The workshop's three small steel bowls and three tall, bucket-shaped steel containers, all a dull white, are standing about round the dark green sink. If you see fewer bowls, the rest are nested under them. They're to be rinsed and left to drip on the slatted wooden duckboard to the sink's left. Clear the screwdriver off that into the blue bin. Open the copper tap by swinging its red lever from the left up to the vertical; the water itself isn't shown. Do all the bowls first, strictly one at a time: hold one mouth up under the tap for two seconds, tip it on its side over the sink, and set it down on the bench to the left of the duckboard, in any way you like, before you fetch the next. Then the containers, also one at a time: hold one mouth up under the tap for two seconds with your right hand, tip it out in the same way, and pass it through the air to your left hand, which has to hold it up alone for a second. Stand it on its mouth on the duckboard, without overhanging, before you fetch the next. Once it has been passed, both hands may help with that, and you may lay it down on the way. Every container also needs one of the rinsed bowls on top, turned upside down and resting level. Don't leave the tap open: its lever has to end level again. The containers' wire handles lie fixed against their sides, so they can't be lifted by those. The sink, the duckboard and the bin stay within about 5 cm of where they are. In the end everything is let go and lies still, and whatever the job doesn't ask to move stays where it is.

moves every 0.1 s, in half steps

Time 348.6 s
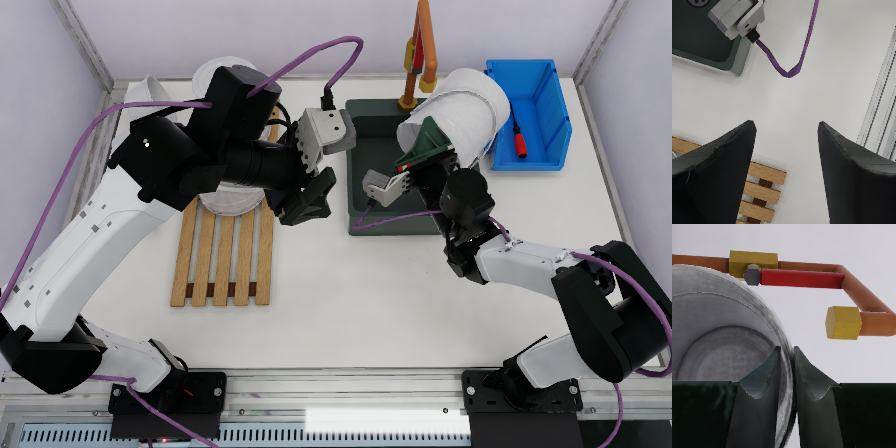C561 R534672395464494593491401491007 L493652345574563522529501404039

R499510498
R499508498
R499508498
R501508497
R502508499
R502506499
R502504499
hold
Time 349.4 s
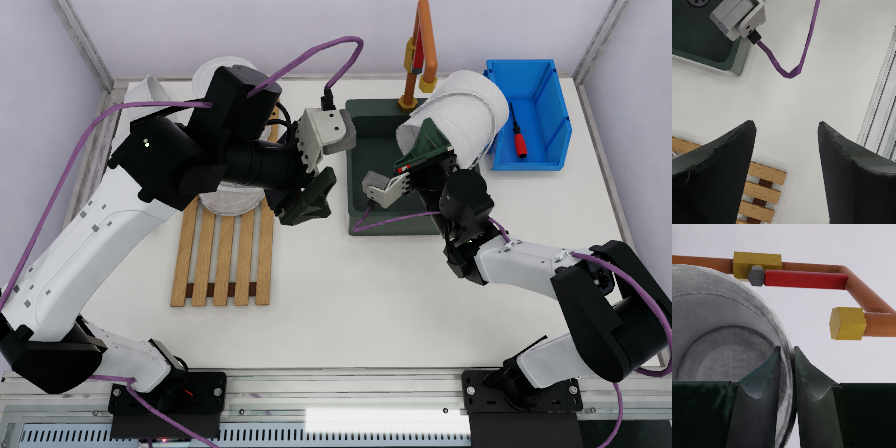C561 R534673395464495593491401492007 L493652345574563522529501404039

hold
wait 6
R490498487494500511493 L499500498506498493500
R480498476489500523493 L500500496510494484500
R470498463485498534493 L495500489515492480500
R467490458484500541493 L489492481518490476500
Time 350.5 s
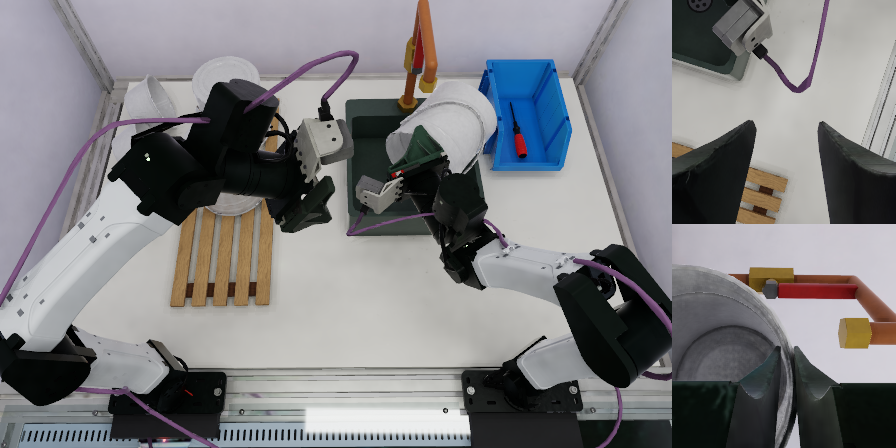C561 R530674393462498592497400497007 L493655345576561524529502404039

R471484461483502543493 L484472479521490473500
R474484468479506545493 L481470478521488473500
R470480472477504546493 L472468473518488476500
R462470476476504548493 L465468468517488479500
R451446481476502548493 L460464466514488483500
